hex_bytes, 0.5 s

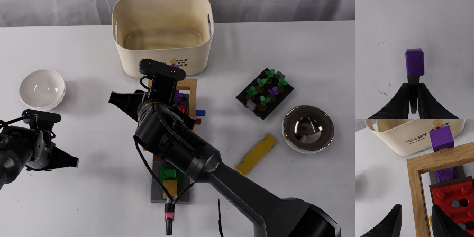R -55 748 413, -12 77 63, 93 30 -19, 31. L -302 913 355, -10 97 23, 98 13 -14, 9. Camera 968, 0 89 45, 100 0 0

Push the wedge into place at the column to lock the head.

76783D6F48B3597BD3AEF82B91A65490792EC2FFFF
